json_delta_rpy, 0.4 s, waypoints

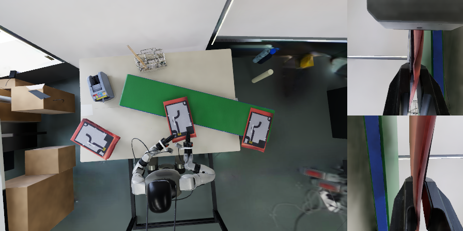R 272 -179 136, 100 -6 1, -1 0 100, 7. L 262 -86 136, 54 -84 -1, -1 1 -100, 7. Camera 338 -84 1199, 6 -1 -100, -8 -100 0

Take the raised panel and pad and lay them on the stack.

{"right": {"position": {"x": -28.8, "y": -8.0, "z": -1.6}, "rotation": {"roll": 0.3, "pitch": 0.2, "yaw": -0.9}, "grip": 0.47}, "left": {"position": {"x": -5.3, "y": 31.0, "z": 0.2}, "rotation": {"roll": 0.6, "pitch": -0.1, "yaw": 1.0}, "grip": 0.00}}
